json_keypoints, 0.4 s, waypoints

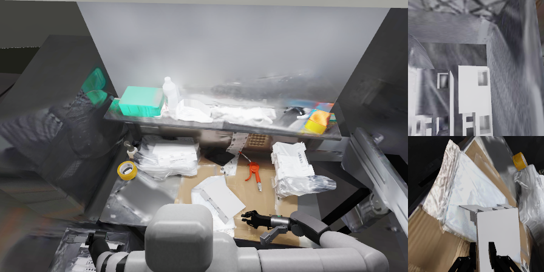R 264 -226 429, 30 86 -42, 64 14 76, 16. L 221 603 145, 11 31 -95, 99 -7 9, 42. Camera -97 -54 1542, 63 2 -78, -1 -100 -3
{"right": {"points": [227.6, -328.6, 478.9, 252.5, -228.3, 415.3, 275.3, -223.2, 442.5]}, "left": {"points": [207.4, 566.6, 257.9, 251.7, 601.3, 147.5, 189.8, 605.7, 141.6]}}

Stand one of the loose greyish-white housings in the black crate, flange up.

{"right": {"points": [229.9, -323.4, 476.7, 246.4, -224.6, 404.2, 284.1, -215.8, 449.1]}, "left": {"points": [206.9, 567.4, 257.9, 257.5, 600.7, 147.7, 182.7, 606.0, 140.7]}}
